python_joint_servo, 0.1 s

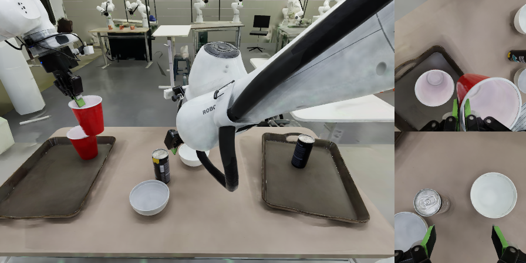R joints -4 -8 46 -136 5 155 6, 433 -19 147, 34 24 -91, 58 -82 0, 85. L joints -14 1 13 -106 -16 104 35, 548 337 238, -6 -27 -96, -50 -83 26, 7. Camera -107 -62 551, 84 1 -54, 1 -100 0
right.servo_j([-0.064, -0.145, 0.811, -2.380, 0.080, 2.702, 0.099])
right.gripper.move(0.085)
left.servo_j([-0.249, 0.010, 0.230, -1.856, -0.288, 1.809, 0.604])
left.gripper.move(0.007)

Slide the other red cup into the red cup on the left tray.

right.servo_j([-0.088, -0.065, 0.868, -2.293, -0.046, 2.636, 0.227])
left.servo_j([-0.222, 0.060, 0.254, -1.795, -0.296, 1.780, 0.661])
